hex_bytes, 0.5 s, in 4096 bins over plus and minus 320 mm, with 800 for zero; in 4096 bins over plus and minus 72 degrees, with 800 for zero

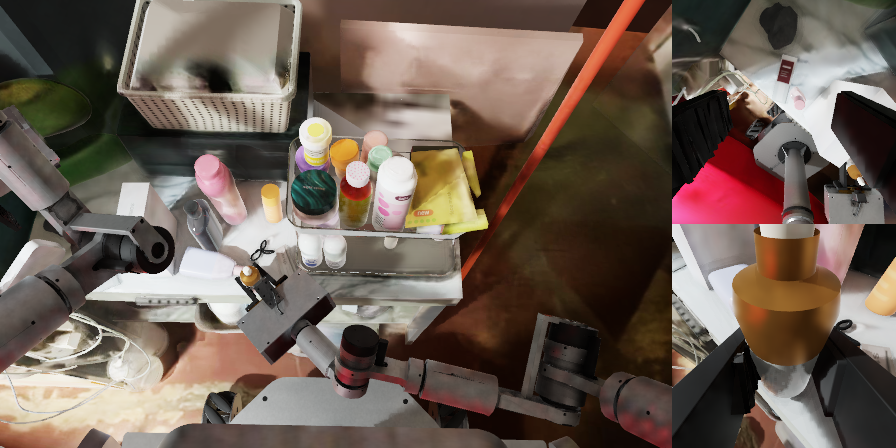R -154 901 253, -60 47 65, 74 0 68, 30. L -451 700 312, -3 100 -3, 76 4 65, 72. Camera 933, 0 93 37, 100 0 0

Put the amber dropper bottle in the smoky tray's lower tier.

7D495D65A75E7FB859FFF800800800800800800007
